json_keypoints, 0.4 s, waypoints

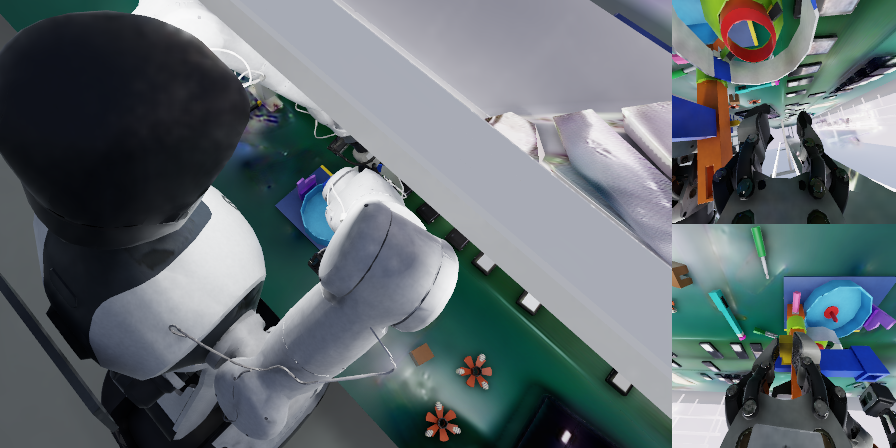R 303 -133 193, 5 -2 -100, 0 100 -2, 18. L 465 -76 207, 17 -57 -80, 98 2 19, 34. Camera 54 -318 1131, 24 25 -94, 71 -70 0
{"right": {"points": [297.5, -129.9, 313.0, 303.1, -151.7, 193.6, 303.0, -113.7, 192.7]}, "left": {"points": [445.0, -7.6, 303.1, 491.8, -75.8, 212.1, 438.4, -77.1, 201.8]}}

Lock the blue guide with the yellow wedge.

{"right": {"points": [297.7, -129.4, 312.9, 303.8, -156.7, 193.7, 303.7, -107.5, 192.5]}, "left": {"points": [445.1, -7.3, 302.9, 491.6, -75.7, 211.8, 438.8, -77.0, 201.7]}}
